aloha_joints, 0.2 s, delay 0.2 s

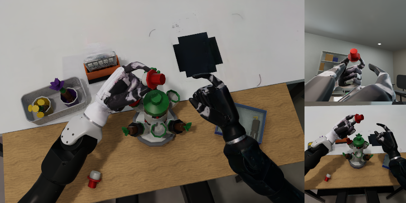R joints -28 -22 26 -24 47 4 -29, 445 -69 321, 21 79 57, 94 -32 10, 45, tips 1 89 169, 0 150 180, -12 94 122, -29 102 125, -46 105 121. L joints -47 28 -31 -2 -73 9 -2, 470 31 352, -30 -79 53, 95 -28 12, 29, tips -2 105 158, -3 159 162, 11 110 106, 31 106 108, 49 108 108. Camera 181 63 1005, 34 -5 -94, -15 -99 0
[-0.816, 0.489, -0.542, -0.034, -1.282, 0.150, -0.029, 0.33, -0.002, 0.105, 0.158, -0.003, 0.159, 0.162, 0.011, 0.110, 0.106, 0.031, 0.106, 0.108, 0.049, 0.108, 0.108, -0.485, -0.383, 0.446, -0.422, 0.819, 0.072, -0.499, 0.49, 0.001, 0.089, 0.169, 0.000, 0.150, 0.180, -0.012, 0.094, 0.122, -0.029, 0.102, 0.125, -0.046, 0.105, 0.121]

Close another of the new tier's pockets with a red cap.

[-0.811, 0.465, -0.568, -0.034, -1.326, 0.105, 0.013, 0.00, -0.002, 0.104, 0.158, -0.003, 0.159, 0.162, 0.011, 0.110, 0.106, 0.031, 0.106, 0.108, 0.049, 0.108, 0.108, -0.557, -0.280, 0.481, -0.363, 0.761, 0.059, -0.531, 0.47, 0.001, 0.089, 0.169, 0.000, 0.150, 0.180, -0.012, 0.094, 0.122, -0.029, 0.102, 0.125, -0.046, 0.105, 0.121]
